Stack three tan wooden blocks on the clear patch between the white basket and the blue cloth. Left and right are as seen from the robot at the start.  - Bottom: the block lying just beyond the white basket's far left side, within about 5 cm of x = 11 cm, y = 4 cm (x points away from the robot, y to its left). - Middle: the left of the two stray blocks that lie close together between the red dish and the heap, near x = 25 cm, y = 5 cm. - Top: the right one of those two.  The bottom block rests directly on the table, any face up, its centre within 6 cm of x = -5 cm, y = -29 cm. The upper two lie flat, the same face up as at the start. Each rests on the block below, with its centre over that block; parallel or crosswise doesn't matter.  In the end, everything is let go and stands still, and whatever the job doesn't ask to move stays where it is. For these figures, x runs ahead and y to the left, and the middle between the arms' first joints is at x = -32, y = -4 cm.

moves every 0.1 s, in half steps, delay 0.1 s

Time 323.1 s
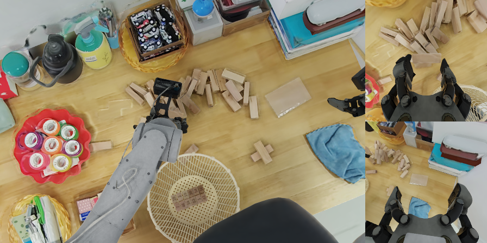C577 R598764333448556564577498564121e626754218 L495800317509590542598500478066e448740222

L571500475500524500490
L571502473500526500490
L571500475500526500490
L571500475500524500490
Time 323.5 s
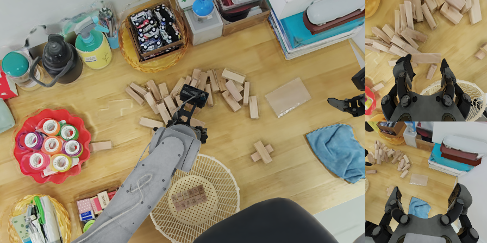C577 R598764333448556564577498564121e626754218 L511801311518590540591500459066e452742222

L571500475500524500490
L571500475500526500490
L571500475500526500490
L571498475500524500490
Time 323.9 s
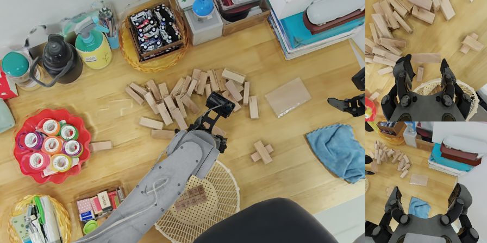C577 R598764333448556564577498564121e626754218 L525801305525590536582500443066e456742224

L568500476500524500490
L568500476500524500490
L568502476500524500490
L571502475500526500490
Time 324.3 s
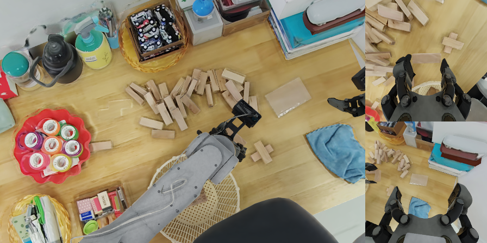C577 R598764333448556564577498564121e626754218 L539801300531590531571500430066e462742227

L568508476500526500490
L558512480500522500490
L538510485500514500490
L528514490500512500490
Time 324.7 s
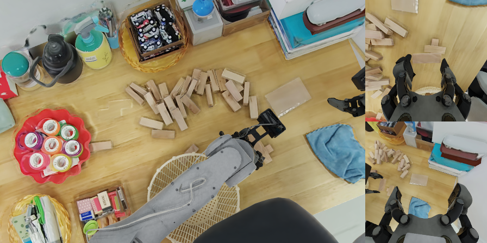C577 R598764333448556564577498564121e626754218 L550802296535590526560500420066e467741229

L525520491500512500490
L523520492500512500490
L515514495500508500490
L507514499
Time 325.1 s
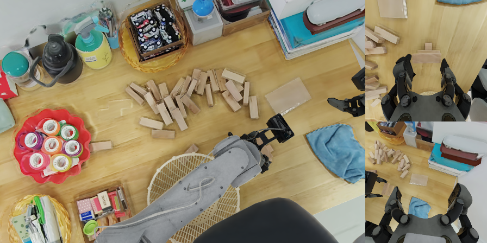C577 R598764333448556564577498564121e626754218 L555805295537590523554500416066e470741230

L503514497500504500490
L504516495
L503514497500504500490
L503510497
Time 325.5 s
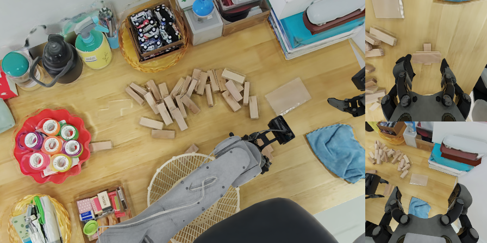C577 R598764333448556564577498564121e626754218 L555808294538590523552500414066e471741230

L503512499
L503514499500502500490
L503510499
hold
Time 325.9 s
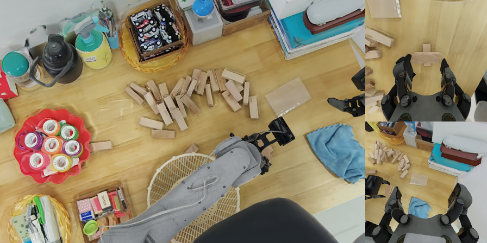C577 R598764333448556564577498564121e626754218 L556810294538590522551500414066e472741230

hold
hold
hold
L500500500500502500519
L500500500500500500519
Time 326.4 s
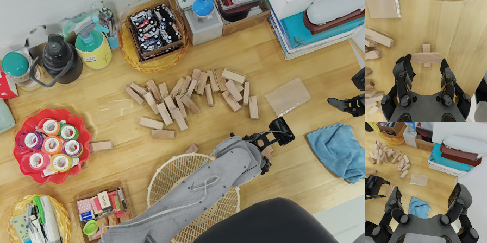C577 R598764333448556564577498564121e626754218 L556810294538590522550500413067e472741230

L500500500500500500515
hold
hold
hold
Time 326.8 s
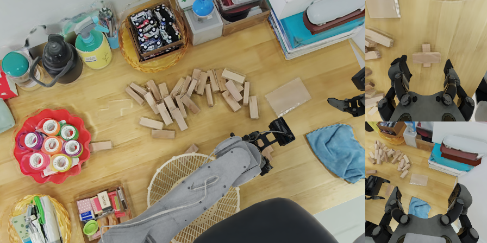C577 R598764333448556564577498564121e626754218 L556811294538590522550500413084e471741230

hold
L493480497
L484460491
L474428489
L467408485
L470412488
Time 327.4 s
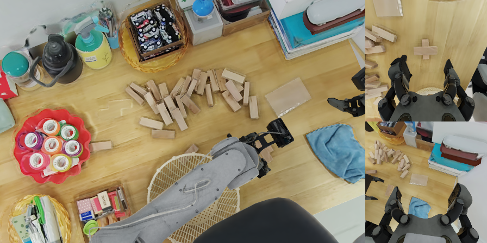C577 R598764333448556564577498564121e626754218 L552801291537590521550500413084e467740229

L475428492
L486462497
L495486502
hold
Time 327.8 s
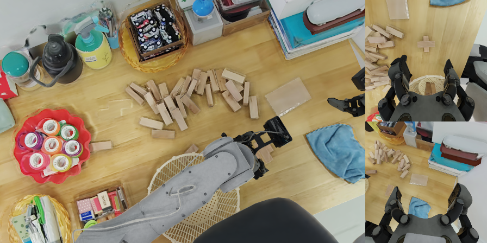C577 R598764333448556564577498564121e626754218 L549789290538590522549500413084e461739230

hold
hold
hold
hold
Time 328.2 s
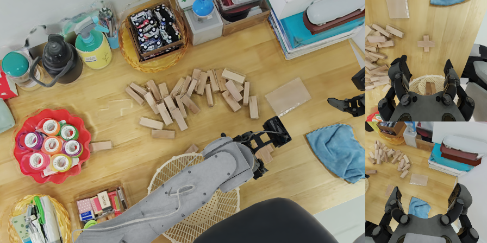C577 R598764333448556564577498564121e626754218 L548789290538590522550500413084e461739230

hold
hold
hold
hold
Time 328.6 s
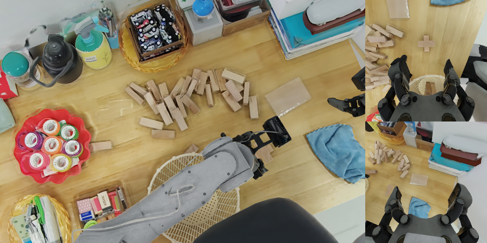C577 R598764333448556564577498564121e626754218 L548789290538590522550500413084e461739230

hold
hold
hold
hold
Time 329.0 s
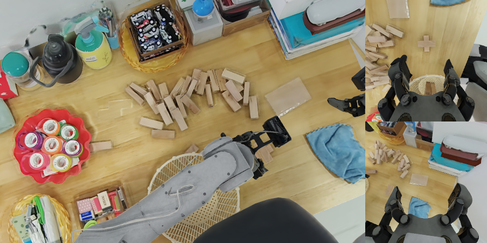C577 R598764333448556564577498564121e626754218 L548789290538590522550500413084e461739230

done
